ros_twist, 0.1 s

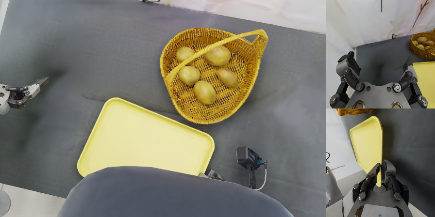R 207 -82 41, 34 68 -65, -12 -65 -75, 6. L 350 357 229, 93 -23 -28, -24 -97 0, 121. Camera 191 13 1034, 16 4 -99, 23 -97 0

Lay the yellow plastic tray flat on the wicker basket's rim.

right_twist: {linear: {x: -0.011, y: 0.003, z: 0.114}, angular: {x: 0.63, y: -0.15, z: -0.07}}
right_gripper: {position: 0.000}
left_twist: {linear: {x: 0.000, y: 0.000, z: 0.000}, angular: {x: 0.00, y: 0.00, z: 0.00}}
left_gripper: {position: 0.121}
